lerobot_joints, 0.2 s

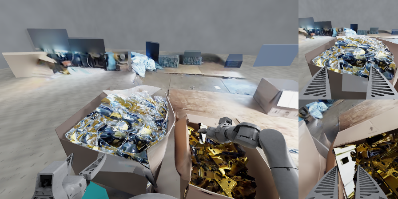R joints -47 -21 16 -105 79 -63 -41, 608 -337 479, 69 8 -72, -31 -86 -40, 55. L joints 127 -3 -9 -163 -5 16 -5, 341 266 630, 94 1 -35, 1 -100 -1, 119. Base. Camera 36 27 1073, 86 -1 -50, 0 -100 1
{"right_j1.pos": -47.2, "right_j2.pos": -21.4, "right_j3.pos": 16.4, "right_j4.pos": -105.1, "right_j5.pos": 78.6, "right_j6.pos": -63.0, "right_j7.pos": -41.5, "right_grip.pos": 46, "left_j1.pos": 127.2, "left_j2.pos": -3.1, "left_j3.pos": -8.9, "left_j4.pos": -163.3, "left_j5.pos": -5.4, "left_j6.pos": 16.3, "left_j7.pos": -5.1, "left_grip.pos": 99, "forward.pos": 0.0, "left.pos": 0.0, "turn_left.pos": 0.0}

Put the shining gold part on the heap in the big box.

{"right_j1.pos": -47.5, "right_j2.pos": -25.2, "right_j3.pos": 13.9, "right_j4.pos": -110.0, "right_j5.pos": 77.6, "right_j6.pos": -63.4, "right_j7.pos": -38.9, "right_grip.pos": 13, "left_j1.pos": 127.2, "left_j2.pos": -3.1, "left_j3.pos": -8.9, "left_j4.pos": -163.3, "left_j5.pos": -5.4, "left_j6.pos": 16.3, "left_j7.pos": -5.1, "left_grip.pos": 99, "forward.pos": -0.1, "left.pos": 0.0, "turn_left.pos": 0.0}
